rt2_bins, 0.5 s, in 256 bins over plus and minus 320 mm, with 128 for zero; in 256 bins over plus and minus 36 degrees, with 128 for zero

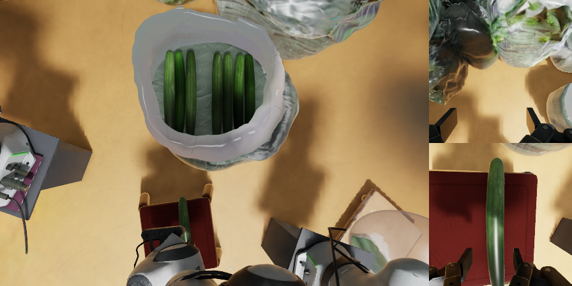R -130 -72 341, 9 -20 -98, 45 -87 22, 57. L 350 536 888, 46 2 -89, 2 -100 -2, 88. Camera 169 -14 1431, 5 -4 -100, 35 -94 6

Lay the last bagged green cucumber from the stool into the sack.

0 130 124 110 128 128 128 89 128 128 128 128 128 128 0
